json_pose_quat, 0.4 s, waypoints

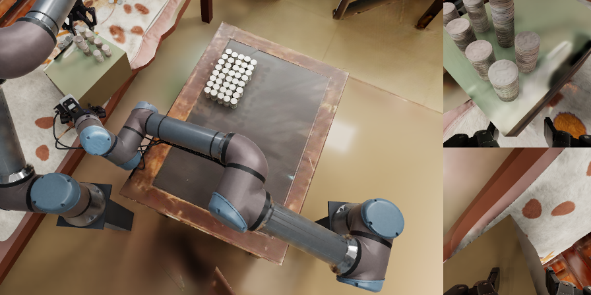R 320 516 63, 61 55 -57, -41 84 36, 59. L 621 562 79, -44 -12 -89, -27 96 0, 59. Camera -155 -18 1036, 35 2 -94, 8 -100 1
{"right": {"position": [0.320, 0.516, 0.063], "rotation": [0.386, -0.122, 0.877, 0.260], "gripper": 0.059}, "left": {"position": [0.621, 0.562, 0.079], "rotation": [0.233, 0.130, -0.963, 0.033], "gripper": 0.059}}

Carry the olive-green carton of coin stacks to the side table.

{"right": {"position": [0.289, 0.466, 0.111], "rotation": [0.390, -0.114, 0.875, 0.265], "gripper": 0.021}, "left": {"position": [0.582, 0.513, 0.115], "rotation": [0.238, 0.130, -0.962, 0.033], "gripper": 0.021}}
